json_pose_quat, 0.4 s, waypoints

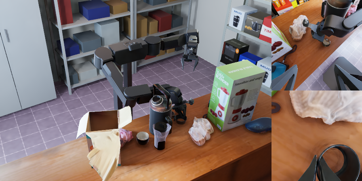R 625 132 43, 48 17 -86, 50 -86 12, 6. L 456 272 275, 53 -51 -67, -69 -73 1, 68. Base. Camera 1729 -851 1235, -72 40 -56, 49 87 0
{"right": {"position": [0.625, 0.132, 0.043], "rotation": [0.014, -0.927, -0.267, -0.264], "gripper": 0.006}, "left": {"position": [0.456, 0.272, 0.275], "rotation": [0.154, 0.850, -0.336, 0.374], "gripper": 0.068}, "base": [0.000, 0.000, 0.000]}

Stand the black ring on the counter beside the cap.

{"right": {"position": [0.626, 0.131, 0.024], "gripper": 0.000}, "left": {"rotation": [0.158, 0.847, -0.342, 0.375]}}
